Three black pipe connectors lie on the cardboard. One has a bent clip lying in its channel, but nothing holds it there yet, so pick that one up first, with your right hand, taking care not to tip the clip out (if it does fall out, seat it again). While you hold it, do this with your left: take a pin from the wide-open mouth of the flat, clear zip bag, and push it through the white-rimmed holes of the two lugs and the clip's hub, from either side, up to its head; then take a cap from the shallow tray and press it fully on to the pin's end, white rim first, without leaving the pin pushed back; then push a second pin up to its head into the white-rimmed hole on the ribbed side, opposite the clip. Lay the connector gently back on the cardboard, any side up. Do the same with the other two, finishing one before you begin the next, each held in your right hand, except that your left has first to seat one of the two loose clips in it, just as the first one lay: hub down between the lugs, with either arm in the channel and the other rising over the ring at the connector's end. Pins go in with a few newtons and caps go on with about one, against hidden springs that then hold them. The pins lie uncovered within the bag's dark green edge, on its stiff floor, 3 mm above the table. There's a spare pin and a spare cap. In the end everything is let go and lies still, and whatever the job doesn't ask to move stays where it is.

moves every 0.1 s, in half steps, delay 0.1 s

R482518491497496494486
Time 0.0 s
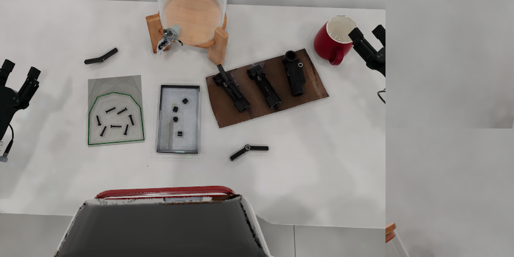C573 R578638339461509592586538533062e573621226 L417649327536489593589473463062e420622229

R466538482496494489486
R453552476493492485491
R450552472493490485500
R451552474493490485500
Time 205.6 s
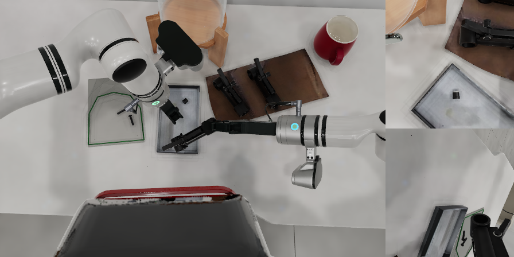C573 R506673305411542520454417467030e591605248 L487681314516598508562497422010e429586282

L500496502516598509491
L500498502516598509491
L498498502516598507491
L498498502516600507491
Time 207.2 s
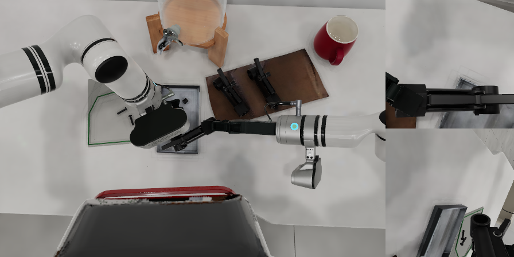C573 R506672305411541520454417468030e591605248 L486685309523597501410522463010e425584282

L499504494
hold
hold
hold
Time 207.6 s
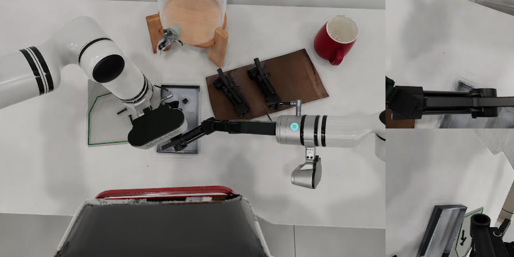C573 R506672305411541520454417468030e591605248 L486685308524597500410522462010e424585281

hold
L502492498
L506486497
L508472499
L510464498
L510466498
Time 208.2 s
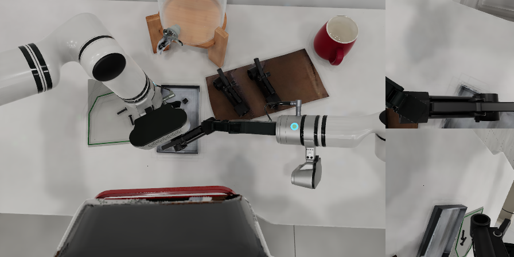C573 R506672305411541520454417468030e591605248 L487682307524597499410522462010e424583282

L508472499502500498491
L505480495
L505488493
L501496496
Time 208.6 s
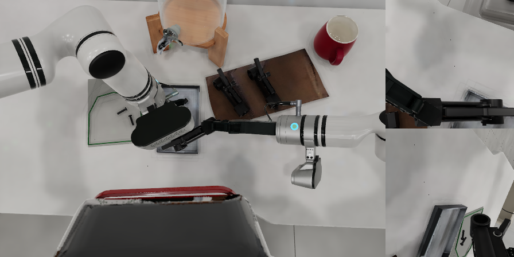C573 R506672305411541520454417468030e591605248 L490677306526597499411524462010e423581283

L500500498
hold
hold
hold
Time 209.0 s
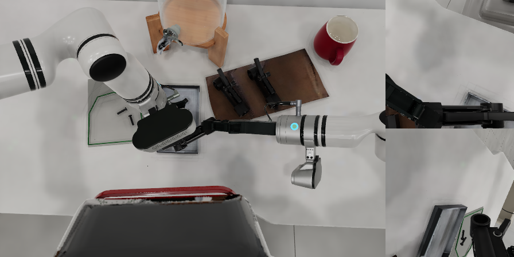C573 R506672305411541520454417468030e591605248 L490677305526597499411523462010e423580283

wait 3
L500498500
L502498498
L501500496
L501502496
L503502495
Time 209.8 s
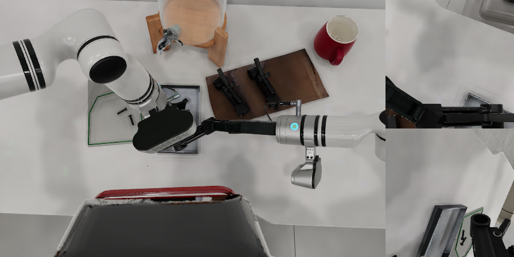C573 R506672305411541520454417468030e591605248 L490677304525597500411523462010e423580283

L503500493
L504500491
L504502491
L503502493
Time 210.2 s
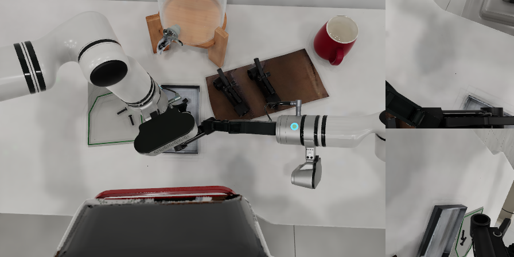C573 R506672305411541520454417468030e591605248 L491677303525597500411523462010e423580283

L503502493
L503502493
L503502493
L503502493
L503502493
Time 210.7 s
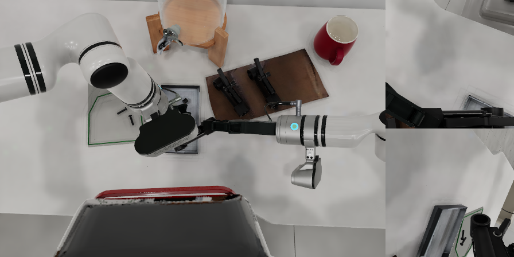C573 R506672305411541520454417468030e591605248 L491677303525597500411524462010e423580283

L501500496
L501500496
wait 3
L502500498498498500515
L502500498498498500515
L502500498500500500512
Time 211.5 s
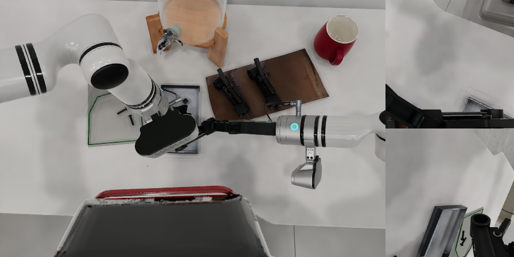C573 R506672305411541520454417468030e591605248 L491677302525597499411523461016e423581283

L497500507
L497500509
L497500509
L497498509
L497498507
L497500507
L491498520
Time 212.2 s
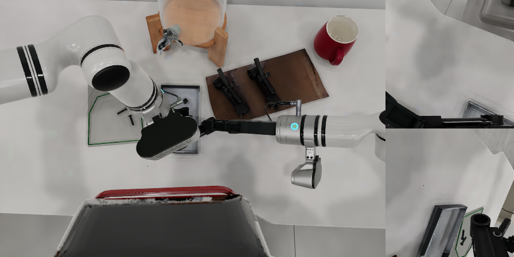C573 R506672305411541520454417468030e591605248 L492677301526597499411523461023e423581283

L485496531
R498500500 L478492545500490498522
R494502503498502500490 L470490550498482498522
R489502504498504500490 L468490536495470497514
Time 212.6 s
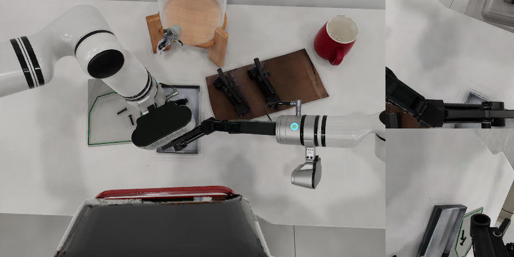C573 R506672305411541520454417468030e591605248 L490676305527596499411524460031e423580283

R484502503498506498490 L475492517493464493500
R482502499498506498490 L477492508493464493500
R486504501 L477490508493462493500
R488506502498504498490 L479490506495464493500
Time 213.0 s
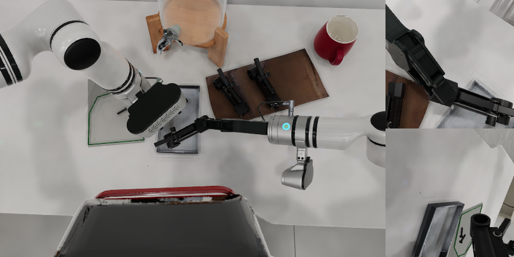C573 R502672306412542523453417471030e591605247 L485675309531595500427524436045e416580281

R484504501496506499490 L475490507495464495500
R480502500498506498490 L474490505493464495500
R484504501498506498490 L476490504493462495500
R484504501 L476492500493462495500
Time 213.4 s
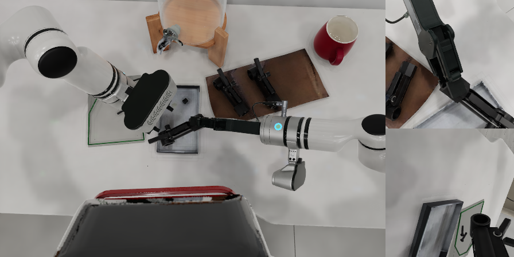C573 R499672307413543526451417474030e591606246 L482673308535594503448522418045e409580278

R484504501498504500490 L478490500495464495500
R482502501498506498490 L476492500493464497500
R482502501498506498490 L478494500493464497500
R484504501498504498490 L478496500493464497500
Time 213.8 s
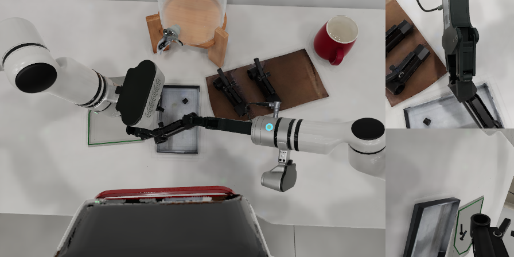C573 R495672308415543529450416477030e590606246 L479671305537593506473517405045e403580274

R486506502498506498490 L480496500493464495500
R482502499498504500490 L478498502493464495500
R482502499498504500490 L478500500493464497500
R484504501498506498490 L478502502494464499500
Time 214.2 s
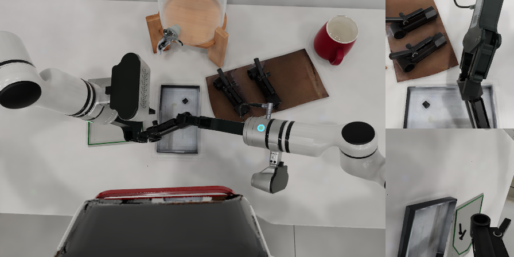C573 R493673308416544531449416480030e589607246 L476670304539592509497511401045e399581271

R482502501 L482504503493464497500
R486502501498502498490 L489516508496476499500e496522487
R492502499 L497524509500490500500
L503522508
